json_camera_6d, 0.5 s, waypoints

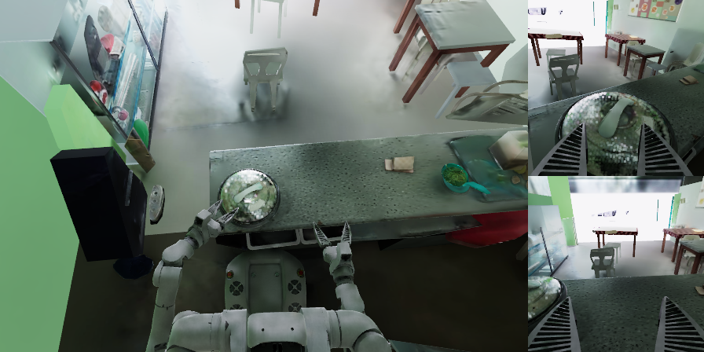R 272 197 1149, -3 -69 73, 100 -2 2, 119. L -156 134 1225, 48 -47 74, 86 40 -31, 73. Camera 1450, 1 -43 -90
{"right": {"position": [0.272, 0.197, 1.149], "rotation": [0.002, -0.726, -0.688, 0.999, -0.020, 0.024], "gripper": 0.119}, "left": {"position": [-0.156, 0.134, 1.225], "rotation": [0.148, -0.785, -0.602, 0.864, 0.399, -0.308], "gripper": 0.073}}

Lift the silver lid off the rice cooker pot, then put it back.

{"right": {"position": [0.272, 0.197, 1.149], "rotation": [0.002, -0.726, -0.688, 0.999, -0.020, 0.024], "gripper": 0.119}, "left": {"position": [-0.098, 0.071, 1.289], "rotation": [0.485, -0.640, -0.596, 0.550, 0.753, -0.361], "gripper": 0.072}}
